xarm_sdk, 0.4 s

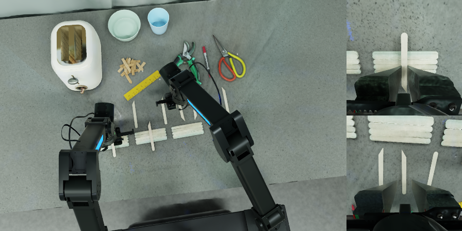R 434 -52 40, 0 1 -100, -8 100 1, 28. L 337 207 30, 0 0 -100, -3 100 0, 8. Camera 105 26 1317, 22 -4 -97, -15 -99 0
right.set_servo_cartesian([433.6, -51.6, 39.8, 179.3, 0.3, -175.2])
right.set_gripper_position(284)
left.set_servo_cartesian([337.2, 207.2, 29.7, 180.0, 0.1, -178.6])
left.set_gripper_position(83)

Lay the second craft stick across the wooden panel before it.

right.set_servo_cartesian([434.6, -52.1, 30.7, 179.9, 0.3, -175.5])
right.set_gripper_position(291)
left.set_servo_cartesian([337.6, 208.4, 25.6, 180.0, 0.2, -178.6])
left.set_gripper_position(0)
